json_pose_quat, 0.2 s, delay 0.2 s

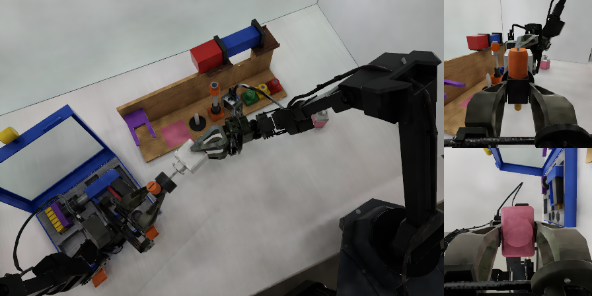R 378 -45 150, 18 98 -1, -3 0 -100, 38. L 342 80 141, 29 -96 3, -96 -29 0, 26. Camera 153 15 763, 31 -17 -94, -51 -86 -1
{"right": {"position": [0.378, -0.045, 0.150], "rotation": [0.702, -0.707, 0.074, -0.050], "gripper": 0.038}, "left": {"position": [0.342, 0.080, 0.141], "rotation": [0.429, 0.558, -0.415, 0.576], "gripper": 0.026}}

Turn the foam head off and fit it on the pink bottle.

{"right": {"gripper": 0.000}, "left": {"position": [0.341, 0.085, 0.143], "rotation": [0.431, 0.557, -0.411, 0.579], "gripper": 0.000}}
